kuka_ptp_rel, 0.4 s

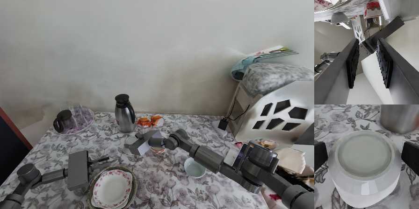R joints 155 -99 -161 -42 65 30 -5, 631 146 85, 50 66 -56, 77 -64 -6, 93. L joints -92 -78 89 -81 -103 73 -74, 488 256 102, 35 -94 -2, 93 34 16, 20. Torso joints 257. Base. Camera 56 1 798, 80 0 -61, 0 -100 0

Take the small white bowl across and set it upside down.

R: PTP_REL {A1 -2.28, A2 -0.76, A3 5.37, A4 1.80, A5 -2.07, A6 1.33, A7 -7.17}
R: GRIP(77.8)
L: GRIP(20.0)
